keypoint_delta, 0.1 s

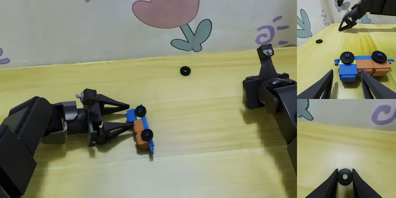R 250 742 519, -18 67 72, 97 0 24, 25. L -50 726 416, 96 19 22, 23 0 -97, 48. Camera 755, 0 84 54, 100 0 0

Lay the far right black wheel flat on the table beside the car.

R493503499523502504475502492 L500499501502497498499497506
